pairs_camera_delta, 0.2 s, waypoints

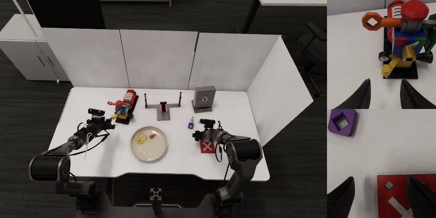R 219 155 1087, -9 17 98, 99 10 8, 58. L -303 56 1029, 15 -28 95, 98 18 -10, 31. Camera 1028, 1 -55 -83

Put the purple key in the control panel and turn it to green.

R: position x=-28 y=-34 z=+10 rotation rx=+18.9 ry=+5.5 rz=+3.9 grip=-8 | L: position x=+0 y=+0 z=+0 rotation rx=+0.0 ry=+0.0 rz=+0.1 grip=+1
